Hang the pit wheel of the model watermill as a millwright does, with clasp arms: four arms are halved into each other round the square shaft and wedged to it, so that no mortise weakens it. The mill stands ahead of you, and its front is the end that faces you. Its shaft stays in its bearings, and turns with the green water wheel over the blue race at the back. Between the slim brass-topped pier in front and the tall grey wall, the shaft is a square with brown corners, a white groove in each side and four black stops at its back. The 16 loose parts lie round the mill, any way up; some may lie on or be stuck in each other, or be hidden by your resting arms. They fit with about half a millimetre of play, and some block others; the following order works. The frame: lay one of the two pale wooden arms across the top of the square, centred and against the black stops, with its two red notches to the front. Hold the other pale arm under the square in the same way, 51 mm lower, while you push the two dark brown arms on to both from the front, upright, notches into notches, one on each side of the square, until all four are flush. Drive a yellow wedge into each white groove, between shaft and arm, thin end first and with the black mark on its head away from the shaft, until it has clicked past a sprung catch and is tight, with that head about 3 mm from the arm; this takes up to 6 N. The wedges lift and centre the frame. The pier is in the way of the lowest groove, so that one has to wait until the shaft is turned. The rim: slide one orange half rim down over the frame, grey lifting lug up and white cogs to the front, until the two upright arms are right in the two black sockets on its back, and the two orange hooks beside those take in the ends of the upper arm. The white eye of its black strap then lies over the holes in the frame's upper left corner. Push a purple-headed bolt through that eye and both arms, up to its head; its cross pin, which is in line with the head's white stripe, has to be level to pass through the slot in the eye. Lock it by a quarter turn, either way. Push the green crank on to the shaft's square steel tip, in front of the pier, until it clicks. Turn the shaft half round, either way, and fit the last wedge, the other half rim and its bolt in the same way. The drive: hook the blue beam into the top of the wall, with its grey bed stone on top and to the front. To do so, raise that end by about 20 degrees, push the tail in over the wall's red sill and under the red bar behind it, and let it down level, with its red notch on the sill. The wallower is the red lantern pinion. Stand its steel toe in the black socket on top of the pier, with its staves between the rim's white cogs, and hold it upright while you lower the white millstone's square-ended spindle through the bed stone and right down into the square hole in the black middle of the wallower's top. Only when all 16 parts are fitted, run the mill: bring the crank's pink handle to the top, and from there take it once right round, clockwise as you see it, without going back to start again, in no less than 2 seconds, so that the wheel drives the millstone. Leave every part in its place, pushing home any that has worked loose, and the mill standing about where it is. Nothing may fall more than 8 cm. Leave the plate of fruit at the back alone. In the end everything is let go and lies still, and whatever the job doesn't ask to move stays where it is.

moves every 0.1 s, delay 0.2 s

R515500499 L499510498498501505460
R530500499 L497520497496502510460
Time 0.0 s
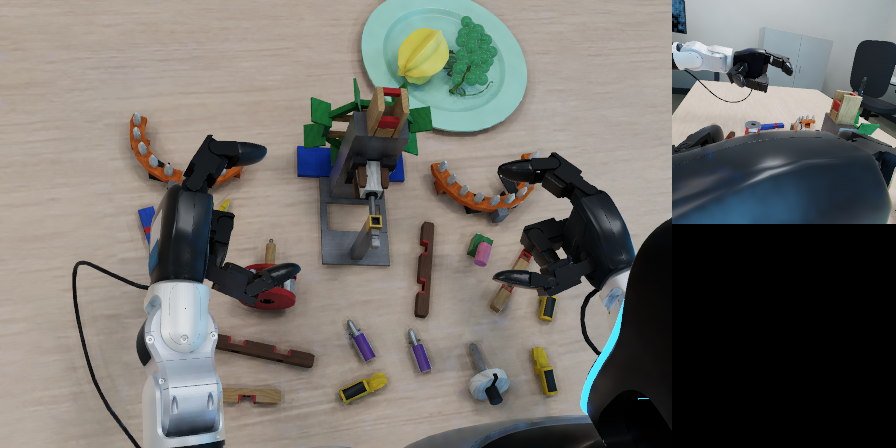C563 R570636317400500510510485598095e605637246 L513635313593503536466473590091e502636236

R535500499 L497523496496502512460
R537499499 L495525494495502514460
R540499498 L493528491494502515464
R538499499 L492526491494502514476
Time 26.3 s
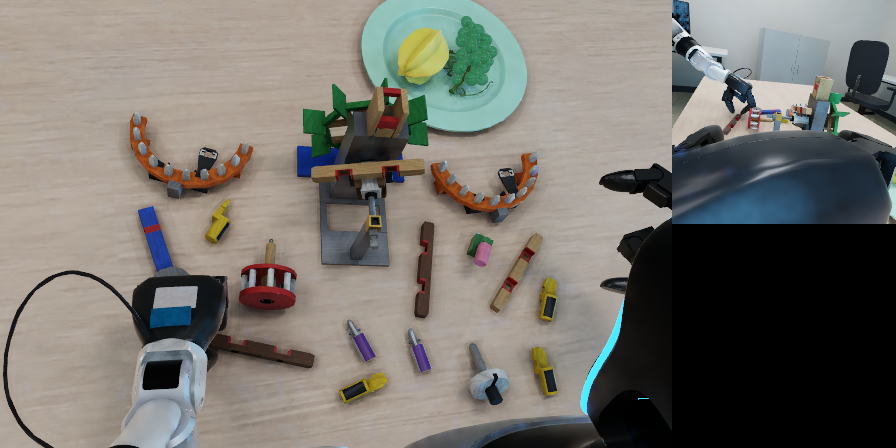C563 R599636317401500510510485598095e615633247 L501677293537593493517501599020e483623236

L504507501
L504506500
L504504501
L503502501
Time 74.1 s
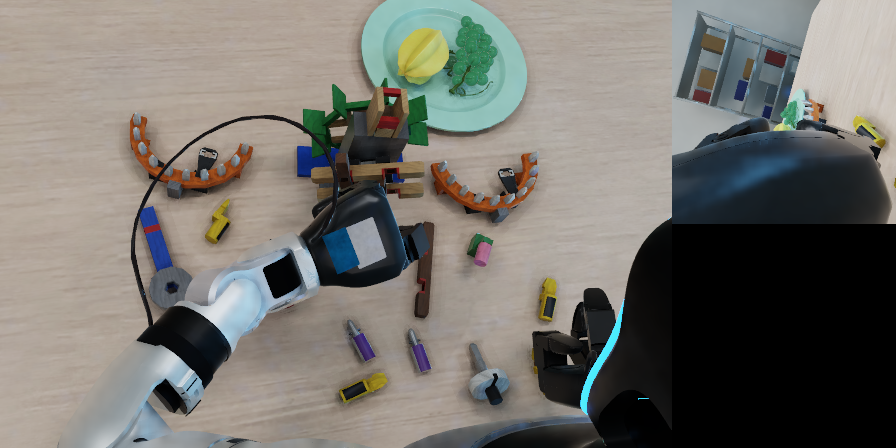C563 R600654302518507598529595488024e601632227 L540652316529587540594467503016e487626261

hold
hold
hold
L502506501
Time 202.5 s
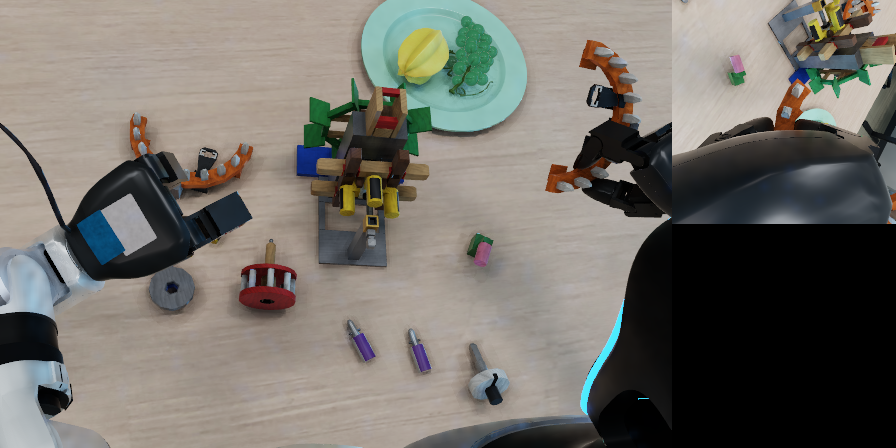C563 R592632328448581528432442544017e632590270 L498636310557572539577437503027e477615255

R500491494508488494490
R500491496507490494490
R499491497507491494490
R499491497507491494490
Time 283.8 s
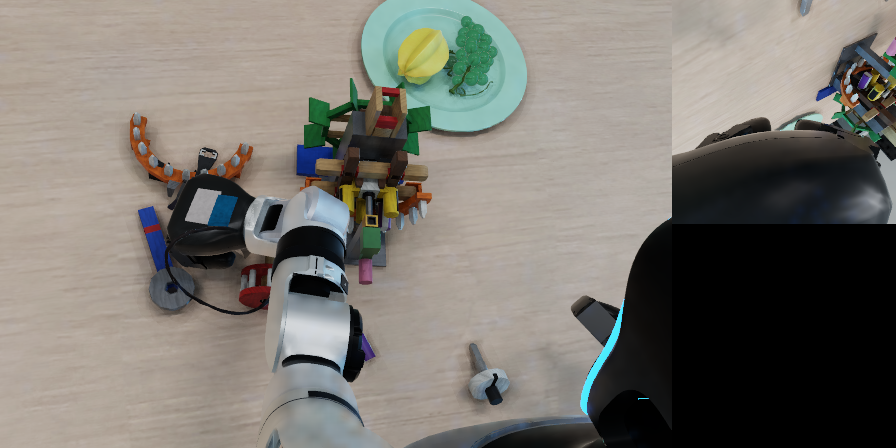C563 R600654302460566564414449499021e633611250 L501680326513596524412500548015e520627282

hold
hold
hold
hold
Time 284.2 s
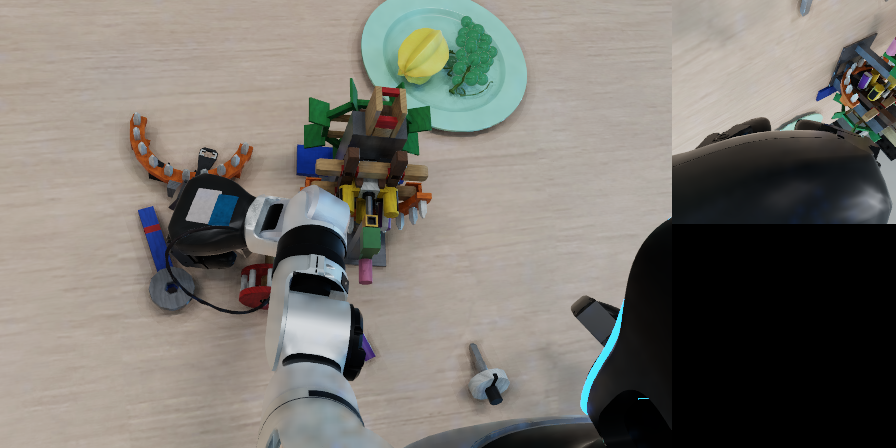C563 R600654302460566564414449499021e633610251 L501680326513596525412500548015e520627281

R486495499497497503500 L499492499
R472489498493494506500 L499484499
R462485497491492508500 L499477501
R473490498494494506500 L499483502
R473489498494494507500 L499482500502503500490
R469487498493493507500 L500480499503506498490
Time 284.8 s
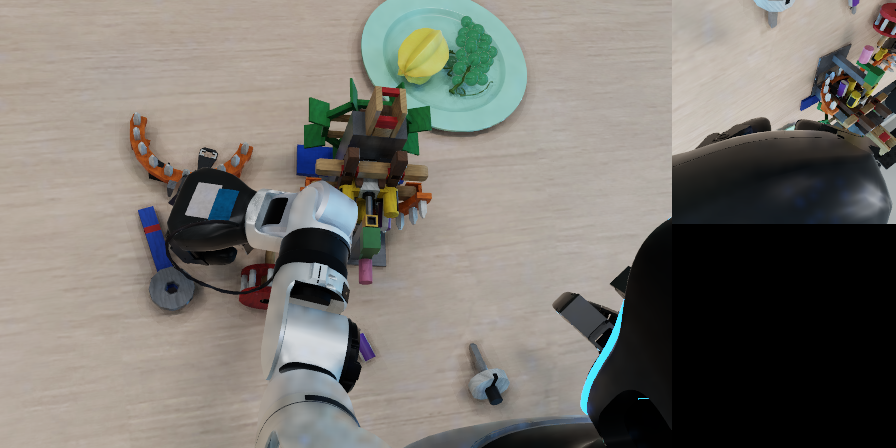C563 R589650301451568555418443497021e633609252 L501674326514596525413500548015e518629279

R462484497491491508500 L501474500504508497490
R461483497490491509500 L508475500505511496490
R461483496490491509500 L511479497505513495490
R460483496490492509500e496511505 L510480496506513495490
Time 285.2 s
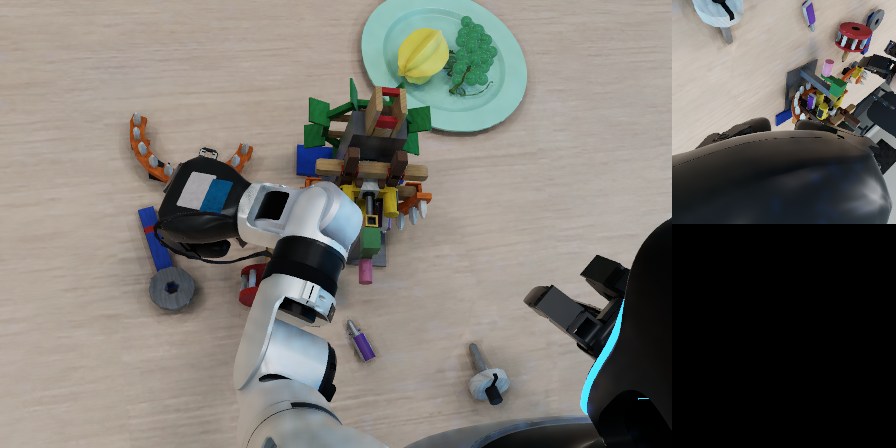C563 R578645300441568544423437495021e633610254 L501667326519595526417502555015e514631276

R473489496493495507500e496510502 L505484499505508498490
R473492499494495506500 L507486498505508498490
R468493502494494506500 L510488494504509496490
R459493501493492508500 L511486493506511495490
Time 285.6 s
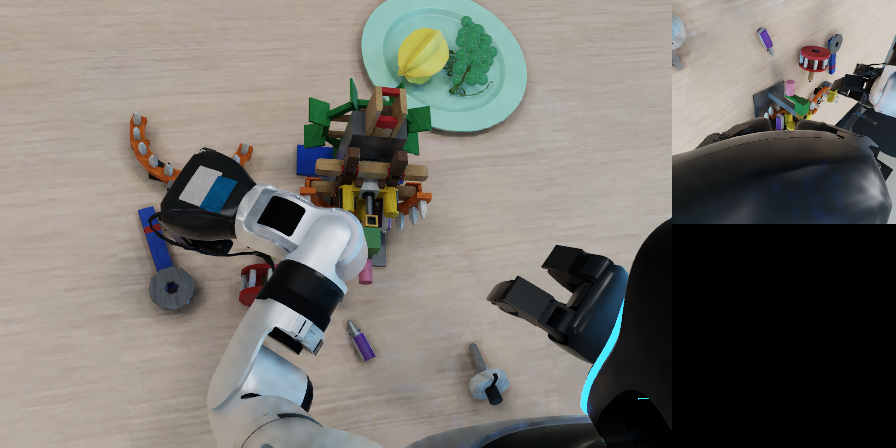C563 R568642299434567533428431496021e631614256 L504663325527592527425503566015e510633271

R473497498494495505500 L517485491507514494490
R489499497496497502500 L522485487508517493490
R498500499 L527486485509519492490
R498498499 L530486484509519492490e504511471
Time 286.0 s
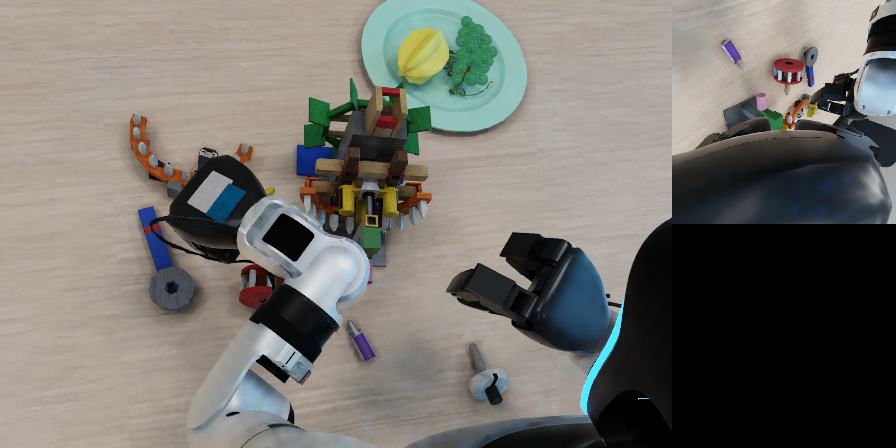C563 R558640299428564525433426496021e628619259 L510659321538588528437503577015e507635266

R498498500 L532487484509518492490e510512469
R499498500 L530486484510518493490
R499498500 L527486484510517493490
R499498500 L530488483510518492490
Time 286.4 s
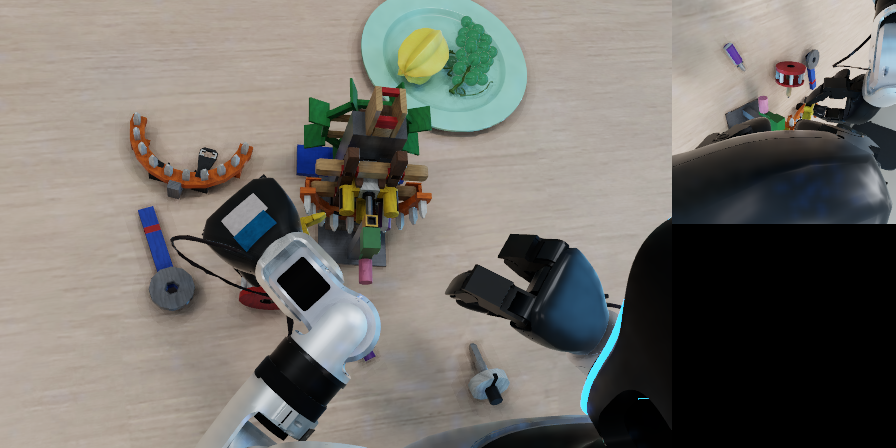C563 R558640298428565524433426497021e628619259 L521656315553581525457501590015e508639256

L533489482509519491490
L533489482508519491490
L532489483508520491490
L529490484508518492490
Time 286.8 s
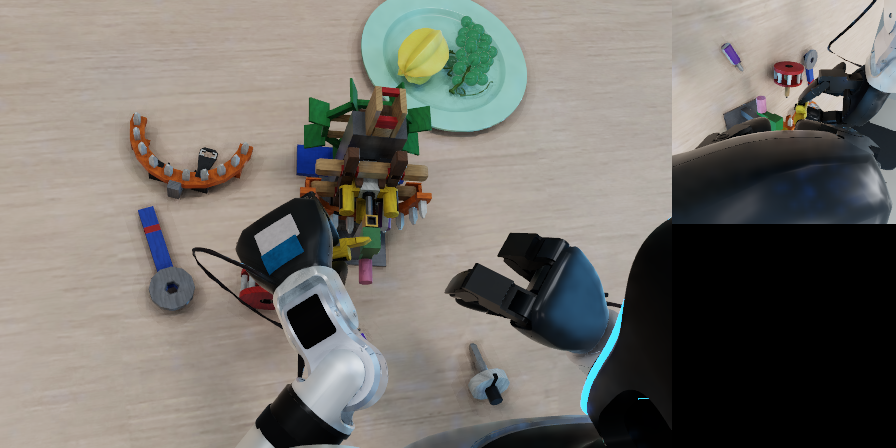C563 R557640298427564524433426497021e628619259 L534652308566573519480493598015e509640247

L519492489506513494490
L515493491505511494490
L513494491504511494490
L513494491504511494490
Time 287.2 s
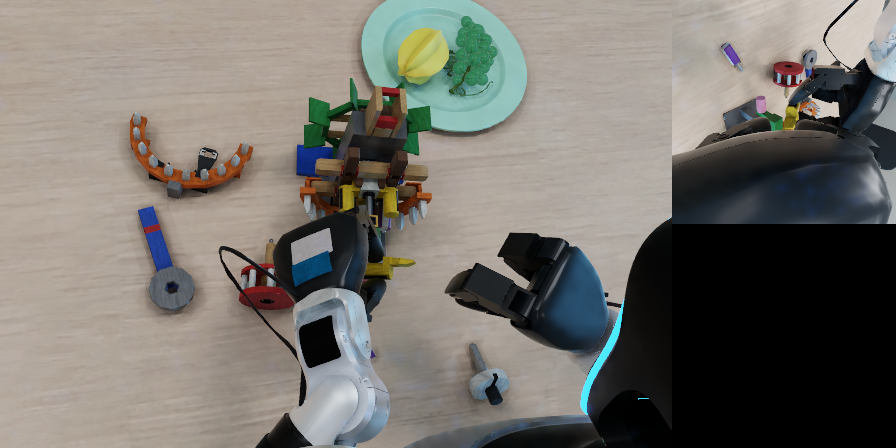C563 R557640298427564524433426497021e628619259 L540650305573568513495487599015e508639243

L508495494503507496490
L506495495503507496490
L504496495503507496490
L505496494503508495490
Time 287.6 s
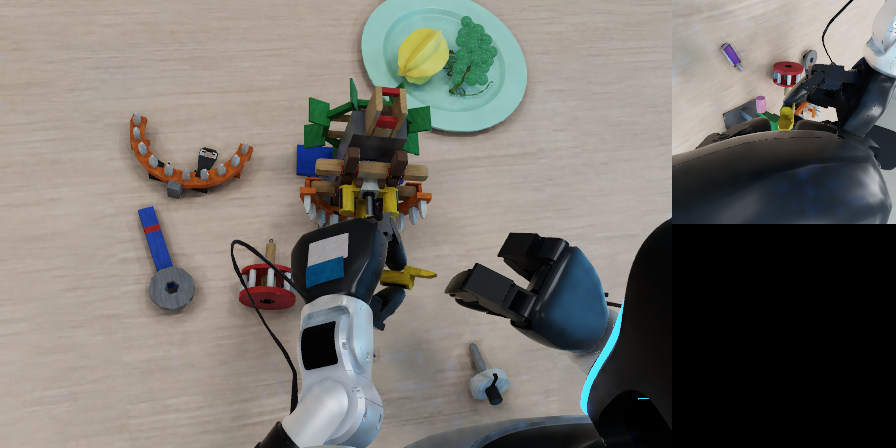C563 R557640298427564524433426496021e628619259 L545649303577563506507482598015e506639241

L505496495503508495490
L503497496502505496490
L502498497503509495490e495498495
L502498496505513493490
